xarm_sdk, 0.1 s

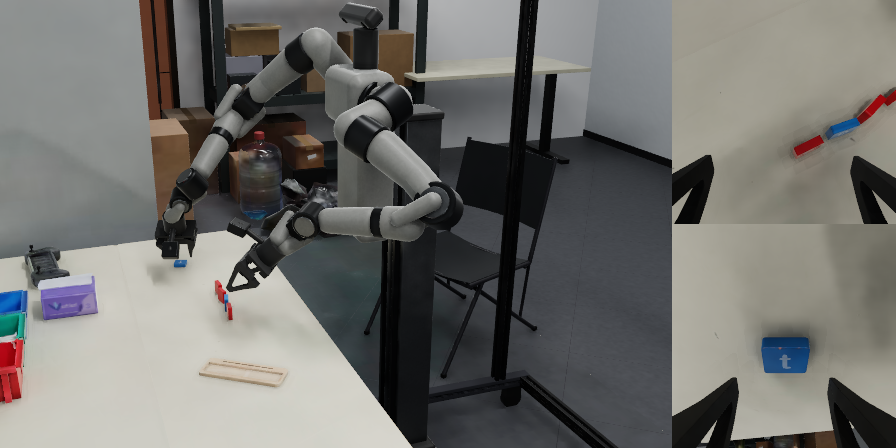R 455 -277 40, -12 -34 -93, 94 -33 0, 57. L 383 113 115, 63 -39 -67, -53 -85 -1, 87. Base. Camera 727 1685 830, -33 -88 -34, -94 35 0
right.set_servo_cartesian([454.7, -277.4, 39.8, 180.0, 21.2, 70.6])
right.set_gripper_position(536)
left.set_servo_cartesian([383.2, 113.3, 114.9, -179.5, -47.6, -32.4])
left.set_gripper_position(824)
base.move(0.0, 0.0, 0.0)

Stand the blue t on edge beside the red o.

right.set_servo_cartesian([455.2, -283.2, 38.8, 179.8, 21.7, 70.3])
right.set_gripper_position(544)
left.set_gripper_position(832)
